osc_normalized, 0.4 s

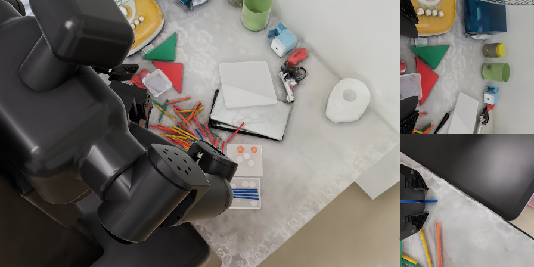R 154 66 15, 0 0 -100, 86 51 0, 4. L 265 215 138, 80 -15 -58, -16 -99 3, 82. Camera -55 -411 1307, 24 27 -93, 74 -67 0

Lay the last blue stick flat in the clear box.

[0.016, -0.038, 0.103, 0.053, 0.030, -0.001, 1.00, 0.000, 0.000, 0.000, 0.000, 0.000, 0.000, -1.00]
